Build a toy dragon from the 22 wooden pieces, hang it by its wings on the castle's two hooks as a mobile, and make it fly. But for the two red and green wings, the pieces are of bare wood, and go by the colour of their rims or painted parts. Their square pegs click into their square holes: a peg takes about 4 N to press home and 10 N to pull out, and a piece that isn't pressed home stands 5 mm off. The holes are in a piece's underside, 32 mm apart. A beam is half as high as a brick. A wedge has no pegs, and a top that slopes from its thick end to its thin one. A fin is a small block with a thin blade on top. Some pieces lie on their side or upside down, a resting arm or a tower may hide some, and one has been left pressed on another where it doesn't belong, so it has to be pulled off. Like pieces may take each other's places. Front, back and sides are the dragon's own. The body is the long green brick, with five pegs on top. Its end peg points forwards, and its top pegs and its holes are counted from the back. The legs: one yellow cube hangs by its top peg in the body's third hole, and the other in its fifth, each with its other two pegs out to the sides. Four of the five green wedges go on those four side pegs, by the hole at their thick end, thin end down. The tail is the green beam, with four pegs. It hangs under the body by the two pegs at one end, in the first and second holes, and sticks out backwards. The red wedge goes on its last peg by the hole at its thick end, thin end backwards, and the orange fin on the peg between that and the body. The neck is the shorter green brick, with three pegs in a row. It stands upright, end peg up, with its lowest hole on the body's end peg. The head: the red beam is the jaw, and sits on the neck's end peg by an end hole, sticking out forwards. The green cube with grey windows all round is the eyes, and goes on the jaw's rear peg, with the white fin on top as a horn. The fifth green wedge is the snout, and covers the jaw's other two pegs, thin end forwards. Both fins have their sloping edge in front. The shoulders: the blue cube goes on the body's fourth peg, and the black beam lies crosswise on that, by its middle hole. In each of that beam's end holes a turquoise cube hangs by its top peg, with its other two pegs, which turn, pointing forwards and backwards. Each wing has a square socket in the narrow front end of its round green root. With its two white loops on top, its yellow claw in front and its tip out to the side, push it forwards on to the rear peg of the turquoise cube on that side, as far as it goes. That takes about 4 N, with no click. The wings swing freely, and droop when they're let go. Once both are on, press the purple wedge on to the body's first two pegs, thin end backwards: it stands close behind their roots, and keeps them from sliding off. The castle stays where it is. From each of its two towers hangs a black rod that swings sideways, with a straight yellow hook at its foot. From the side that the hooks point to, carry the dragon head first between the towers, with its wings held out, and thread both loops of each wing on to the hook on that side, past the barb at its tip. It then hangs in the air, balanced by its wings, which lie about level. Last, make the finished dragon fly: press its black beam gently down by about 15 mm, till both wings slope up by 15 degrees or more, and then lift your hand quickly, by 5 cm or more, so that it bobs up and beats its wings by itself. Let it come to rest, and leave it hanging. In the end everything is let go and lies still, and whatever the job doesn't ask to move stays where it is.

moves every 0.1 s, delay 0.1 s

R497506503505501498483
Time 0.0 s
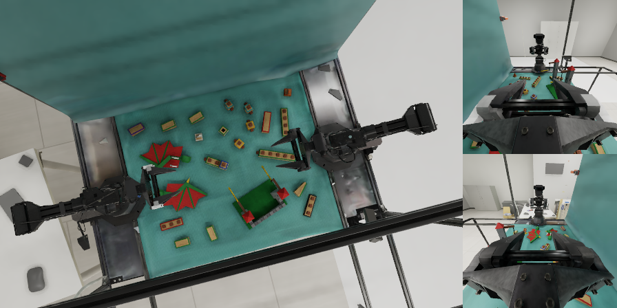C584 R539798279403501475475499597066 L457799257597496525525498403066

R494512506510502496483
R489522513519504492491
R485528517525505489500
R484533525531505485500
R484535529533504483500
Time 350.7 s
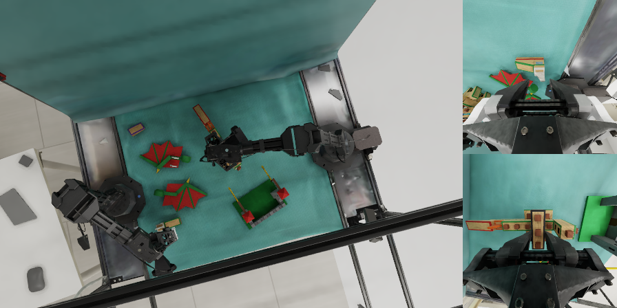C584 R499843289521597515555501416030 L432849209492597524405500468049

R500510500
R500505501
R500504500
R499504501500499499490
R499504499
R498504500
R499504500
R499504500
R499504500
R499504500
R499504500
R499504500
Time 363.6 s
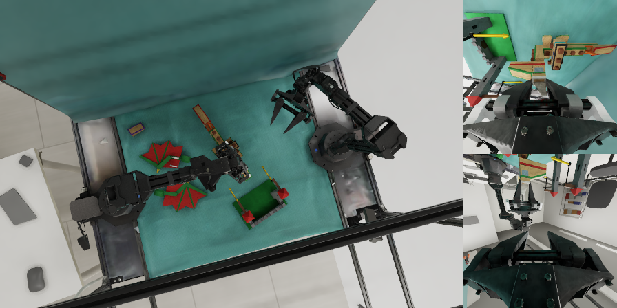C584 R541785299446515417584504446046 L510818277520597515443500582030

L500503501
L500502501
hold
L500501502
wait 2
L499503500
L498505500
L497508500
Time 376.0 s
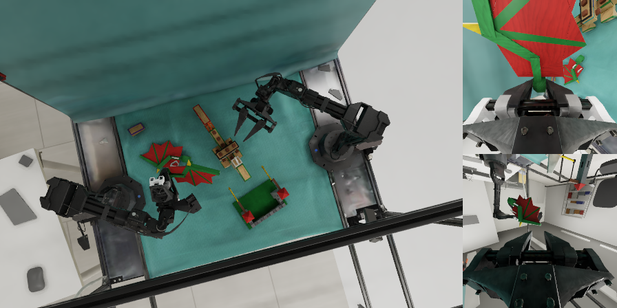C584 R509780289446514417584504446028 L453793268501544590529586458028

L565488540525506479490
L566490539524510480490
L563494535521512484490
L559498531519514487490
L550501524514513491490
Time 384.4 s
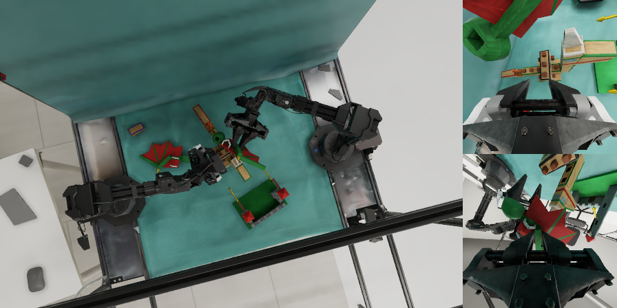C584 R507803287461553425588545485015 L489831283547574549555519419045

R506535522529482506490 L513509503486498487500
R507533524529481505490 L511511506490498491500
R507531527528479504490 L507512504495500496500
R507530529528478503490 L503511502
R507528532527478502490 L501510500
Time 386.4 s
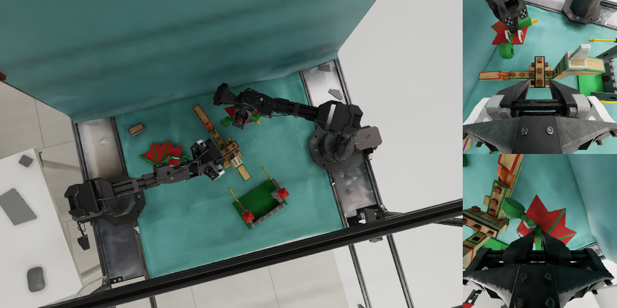C584 R515838325499600498537503593015 L493834285556573540558500419045

R502505501502498498490
R502505502502498498490
R502504501
R502503501
hold
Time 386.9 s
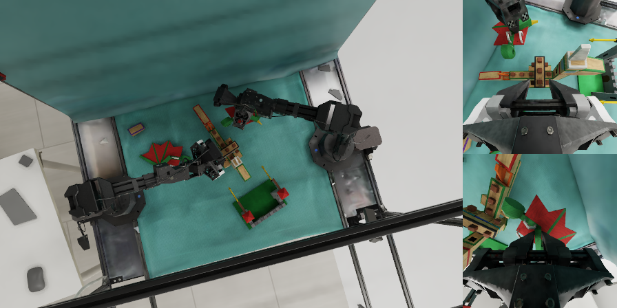C584 R516840325500600499536501593015 L493834285556573540558500418045

hold
hold
L505506504
L511513506
L514515509
L516511512
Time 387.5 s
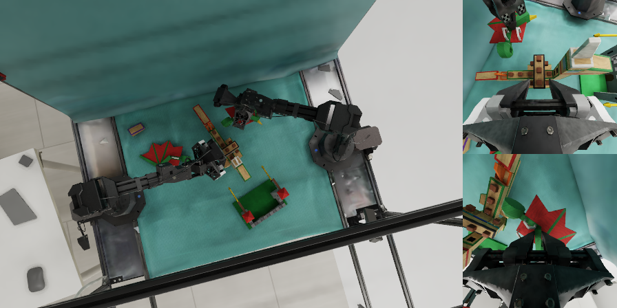C584 R516840325501600499536500593015 L495839285555574539557501418045

L514506512501499497500
L512503510501499497500
L509498507
L506494505
L505492505500500497500
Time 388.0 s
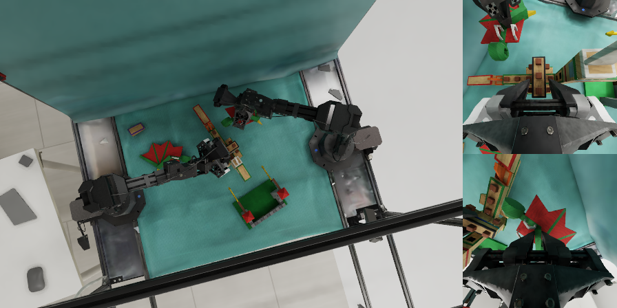C584 R516840325501600499536500593015 L498844288555574539557502418045

L504492504
L504492505
L504492504
L503493503
L502495502
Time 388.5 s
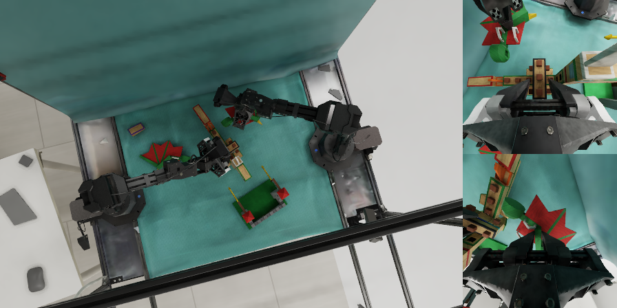C584 R516840325500600499536500593015 L498843289556573539557500418045

L501496501
L501496500
L501498500
hold
L501498500500500500460
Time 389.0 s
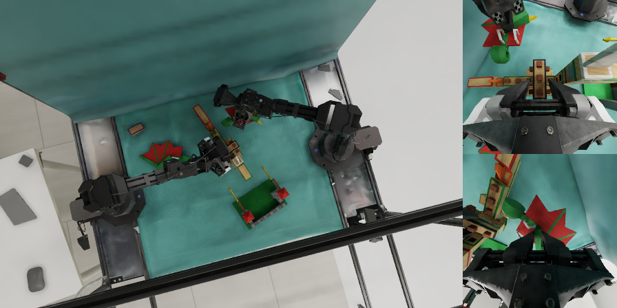C584 R516840325500600499536500593015 L499842289556573539557500418045

L500499500500500500460
L500499500501500500469
L499500500500500500470
L499500499500500500470
L500500499500500500470
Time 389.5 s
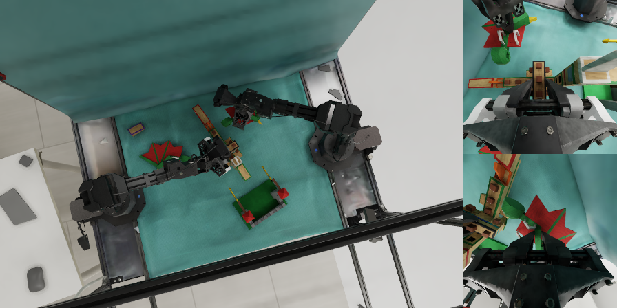C584 R516840325500600499536500593015 L499842289556573539557500418031

hold
hold
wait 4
R493509498
R485517498501499500490
R491519485
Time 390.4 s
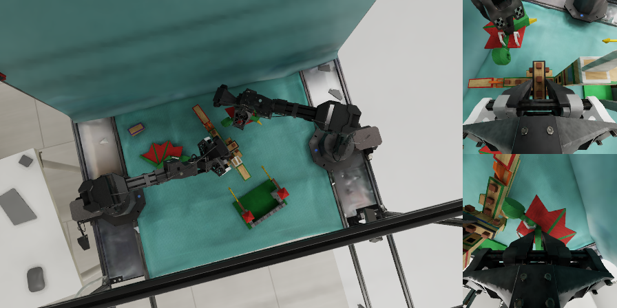C584 R515843325502600499535500594015 L499842289556573540557500418031

R499514472
R507507470
R510501475
R506494488
R502494496
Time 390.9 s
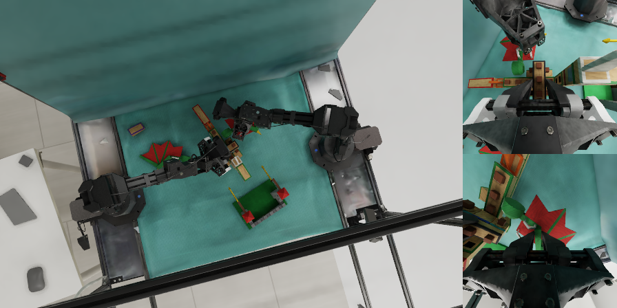C584 R516848315502600500534500594015 L499842289556573540557500418031

R500494500
R500494500
R500494500
R499494500
R499496500
R500498500
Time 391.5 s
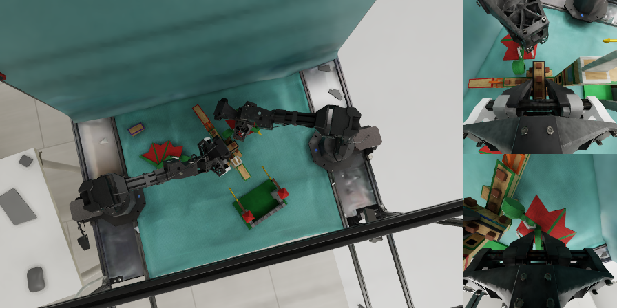C584 R516847315501600500534500594015 L499842289556573540557500418031

hold
hold
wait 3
R499501493
R498502488
R499501488
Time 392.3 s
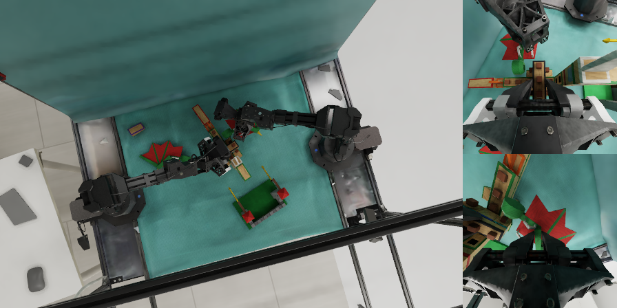C584 R516847314500600500535500594015 L499842289556573540557500418031

R500502492
R501501496
hold
hold
hold
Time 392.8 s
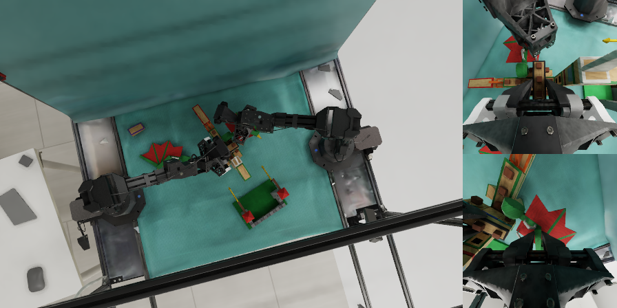C584 R516847312501600500535500594015 L499842289556573540557500418031

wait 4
R501501499
R501500498
R502500496
R502500496
R501500497
hold
hold
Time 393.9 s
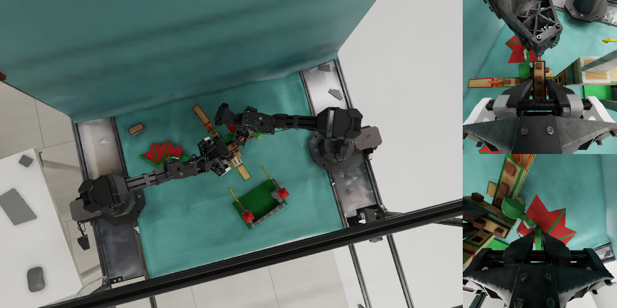C584 R517847311501600500534500594015 L499842289556573540557500418031

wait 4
R501500498 L499500502
R502501495499499499490 L498499503500499500490
R504501489499496498490 L495500509500497501490
R506502483499493497490 L491501514500496501490
R507502479499492497490 L488502519500494502490
R509503475499490496490 L486502523500493502490
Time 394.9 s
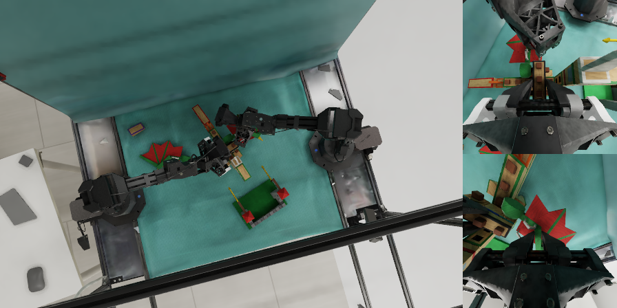C584 R518847309501600500533499594015 L499842289556573540558500418031

R507502475498490497490 L485502525500493502490
R507503475498490497490 L484502526500492502490
R506502477498491497490 L484502527500492502490
R506503477498491497490 L484502527500492502490
R502502487498496499490 L490501517500495501490
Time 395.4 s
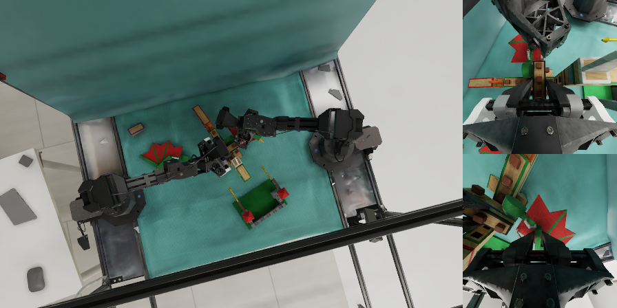C584 R518847308502600501532499595015 L499842288556573539557500418031

R500501497499501500490 L497500508500498500490
R499501501499502500490 L499499504500499500490
R498500505499504501490 L501499500500500499490
R498500504499503501490
R498500504
R499500504
R498500503
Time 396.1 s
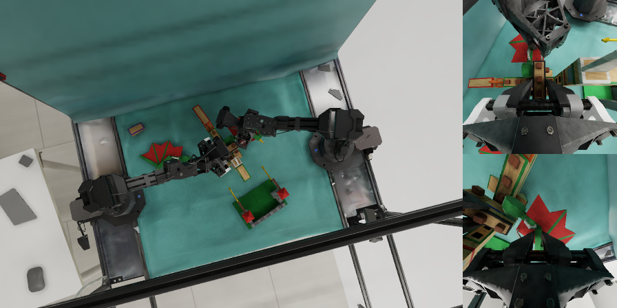C584 R518847308501600500533500594015 L499842289556573540557500418031

R498500503
R498500503
R499500503
R499500503
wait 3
R500502500499500502490
R499503500497500505490
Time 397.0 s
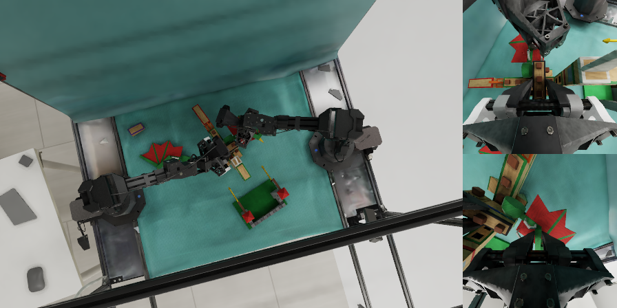C584 R518847309500600499534500594015 L499842289556572540558500418031

R500507499494500509490
R500509499491499512490
R500510498490499515490
R500511497489500516490
R499511497489500515490
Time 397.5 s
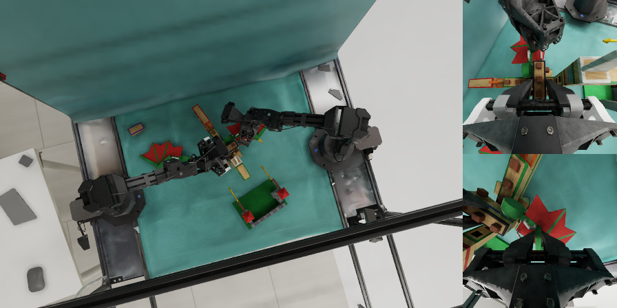C584 R517852309482598487532518593015 L499842289556572540558500418031

R498510496490500515490
R498509496491500513490
R499508496492501511490
R500505496494501508490
R500504496495500506490
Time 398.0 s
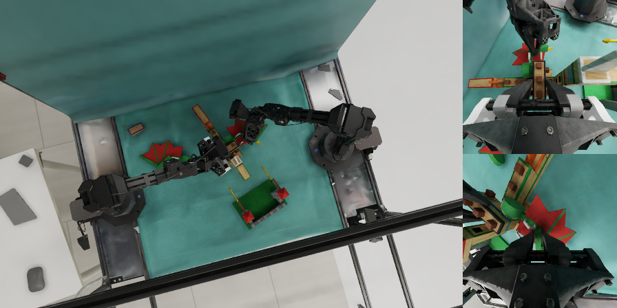C584 R516855308465590475527535590015 L499842289556572540558500418031

R500502497497500503490
R501501498
R501500498
R501500498
R501501498
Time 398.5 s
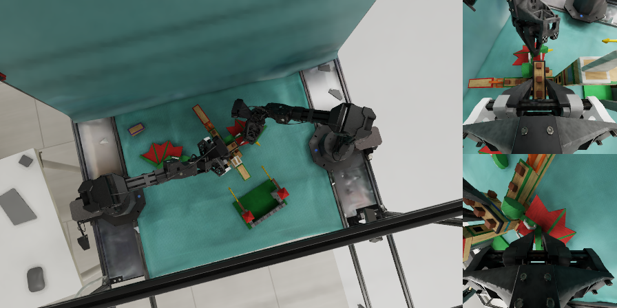C584 R516856308462589473526538589015 L499842289557572540557500418031

hold
R501500498
hold
hold
hold
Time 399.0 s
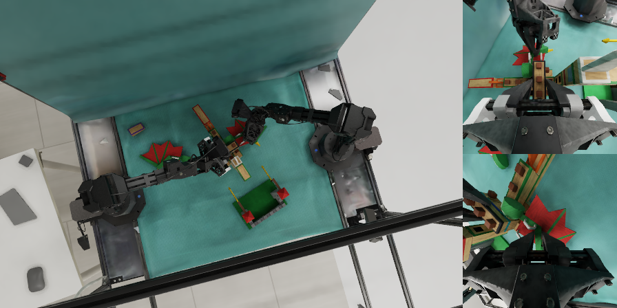C584 R516856308462588473526538589015 L499842289557572540557500418031

R500500499500499500514 L500500501500500501514
R500500499500499500510 L499500501500500501513
R501501499500499500507 L500500501500499500511
hold
R501502500
hold
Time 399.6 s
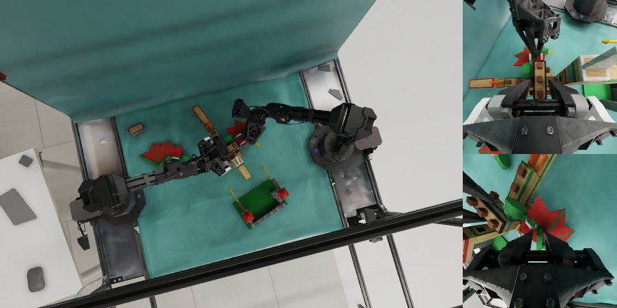C584 R516855307461588473525539589024 L499842289556572540558500418042

hold
L499502500
hold
R504493503 L494492496
R507485506500501499500 L489485492
R506472505502495503500 L472478492500499503500
R503463503503489507500 L455480493499497507500
R491464494506479514500 L436489500496493513500
